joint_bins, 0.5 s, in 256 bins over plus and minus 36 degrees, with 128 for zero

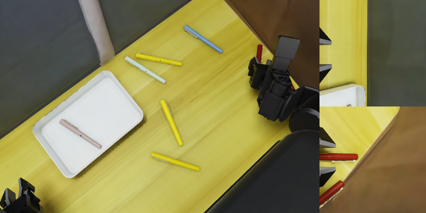R joints 44 -10 -7 -127 -50 19 -54, 223 -386 37, 44 -52 -73, -77 -64 -1, 31. L joints 27 21 17 -138 35 63 10, 357 322 115, 71 -1 -71, 0 -100 1, 31. Camera 169 37 857, 17 -14 -98, -63 -77 0

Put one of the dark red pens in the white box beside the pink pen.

126 110 141 141 120 107 122 0 128 128 128 128 128 128 128 72
